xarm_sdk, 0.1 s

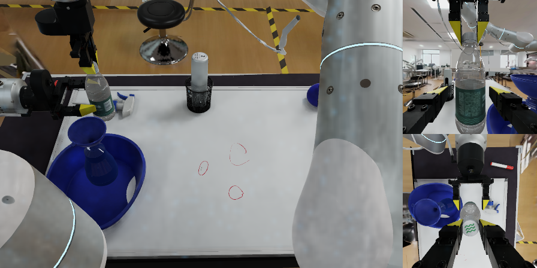R 724 285 287, -1 0 -100, 100 0 -1, 30. L 728 299 192, 1 -100 0, -100 -1 0, 80. Camera 69 33 813, 64 -2 -76, -2 -100 2
right.set_servo_cartesian([724.2, 284.9, 287.0, -179.3, 0.0, 90.2])
right.set_gripper_position(294)
left.set_servo_cartesian([728.2, 299.2, 192.2, -103.2, -89.9, -166.1])
left.set_gripper_position(778)

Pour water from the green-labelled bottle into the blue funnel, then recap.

right.set_servo_cartesian([724.3, 284.9, 287.2, -179.3, 0.0, 90.2])
right.set_gripper_position(0)
left.set_servo_cartesian([723.9, 280.5, 192.2, 30.8, -89.9, 59.5])
left.set_gripper_position(764)
